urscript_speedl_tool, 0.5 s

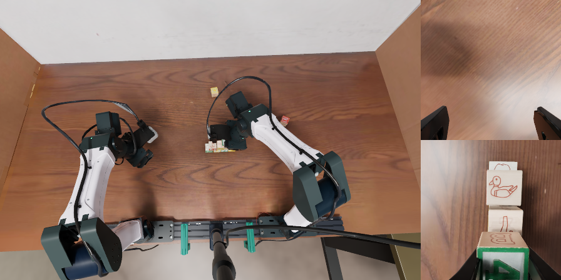R 56 774 261, -33 94 -1, -5 -1 100, 29. L -240 751 224, 23 94 25, 74 0 -68, 65. Camera 864, -1 94 33, 100 1 0

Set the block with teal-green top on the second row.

speedl(in_tool([0.000, -0.001, 0.000, 0.00, 0.00, 0.00]), a=5) # right
rq_move(205) # right
speedl(in_tool([0.000, 0.000, 0.000, 0.00, 0.00, 0.00]), a=5) # left
rq_move(77) # left
